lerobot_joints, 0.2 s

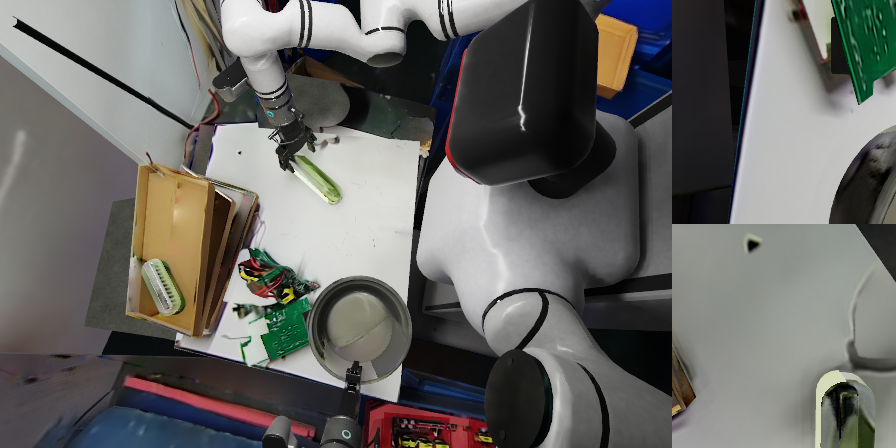R joints 67 114 -78 -52 -147 -112 233, 345 -115 88, -17 8 -98, -46 -89 0, 64. L joints -6 -38 145 102 48 46 -169, 119 290 76, -8 -50 -86, 17 -86 49, 7. Camera 181 205 747, 7 -27 -96, -97 -25 0
{"right_j1.pos": 66.9, "right_j2.pos": 113.7, "right_j3.pos": -78.1, "right_j4.pos": -52.5, "right_j5.pos": -147.0, "right_j6.pos": -112.1, "right_j7.pos": 233.4, "right_grip.pos": 100, "left_j1.pos": -6.0, "left_j2.pos": -38.1, "left_j3.pos": 144.8, "left_j4.pos": 101.8, "left_j5.pos": 48.2, "left_j6.pos": 46.2, "left_j7.pos": -169.2, "left_grip.pos": 11}

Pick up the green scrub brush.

{"right_j1.pos": 69.0, "right_j2.pos": 112.3, "right_j3.pos": -78.2, "right_j4.pos": -39.9, "right_j5.pos": -147.4, "right_j6.pos": -103.5, "right_j7.pos": 227.5, "right_grip.pos": 99, "left_j1.pos": -6.0, "left_j2.pos": -38.1, "left_j3.pos": 144.7, "left_j4.pos": 101.8, "left_j5.pos": 48.0, "left_j6.pos": 46.4, "left_j7.pos": -169.1, "left_grip.pos": 0}
